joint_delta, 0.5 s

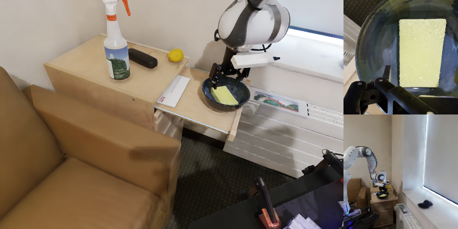R joints 0 37 -2 -119 3 155 -1, 576 -23 28, 0 1 -100, 11 99 1, 90. Camera 72 415 476, 66 -29 -70, -34 -94 6

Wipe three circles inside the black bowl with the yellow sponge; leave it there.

R509376489451494425504500
